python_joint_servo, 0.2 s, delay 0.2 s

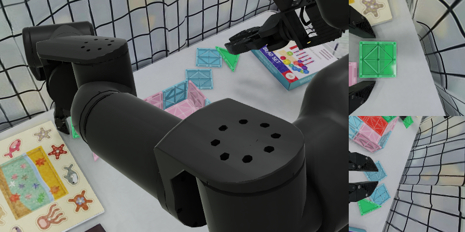R joints -2 -42 7 -127 -53 60 -12, 493 -203 159, 70 32 -64, 42 -91 1, 21. L joints -75 8 -96 -24 85 60 -5, 579 184 7, 16 -6 -98, -33 -94 1, 87. Camera -108 381 872, 53 -36 -77, -56 -83 0
right.servo_j([-0.039, -0.728, 0.118, -2.214, -0.922, 1.045, -0.202])
right.gripper.move(0.021)
left.servo_j([-1.310, 0.134, -1.681, -0.423, 1.479, 1.039, -0.082])
left.gripper.move(0.087)

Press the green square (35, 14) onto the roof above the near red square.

right.gripper.move(0.022)
left.servo_j([-1.307, 0.150, -1.672, -0.452, 1.494, 1.036, -0.046])
left.gripper.move(0.066)
